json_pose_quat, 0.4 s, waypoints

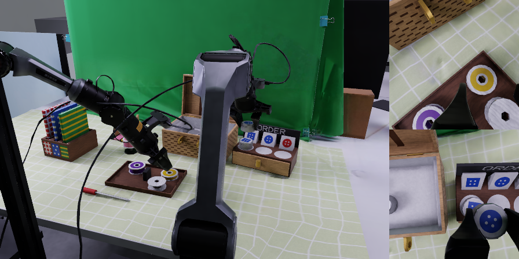R 501 -272 138, 41 -9 -91, -17 -99 2, 42. L 328 -64 63, 44 -35 -83, -63 -78 0, 63. Camera -370 -413 490, 87 31 -39, 34 -94 0
{"right": {"position": [0.501, -0.272, 0.138], "rotation": [0.030, 0.974, -0.079, 0.211], "gripper": 0.042}, "left": {"position": [0.328, -0.064, 0.063], "rotation": [0.097, 0.901, -0.318, 0.279], "gripper": 0.063}}

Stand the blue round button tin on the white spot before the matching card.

{"right": {"position": [0.504, -0.311, 0.142], "rotation": [0.015, 0.968, -0.068, 0.241], "gripper": 0.000}, "left": {"position": [0.327, -0.068, 0.063], "rotation": [0.103, 0.897, -0.322, 0.285], "gripper": 0.064}}
